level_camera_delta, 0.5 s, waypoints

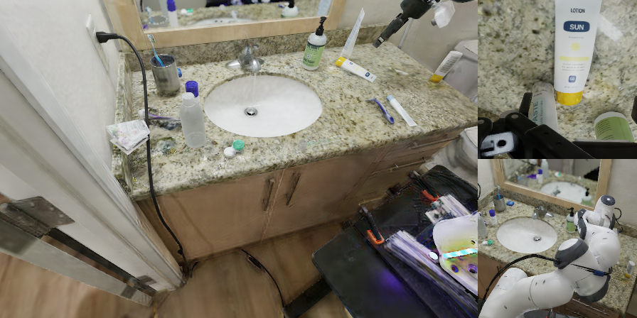R 510 380 832, -27 94 23, -64 0 -76, 88. Camera 509, 2 79 61, 100 -3 0

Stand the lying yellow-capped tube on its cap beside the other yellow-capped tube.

R468612528513501515486
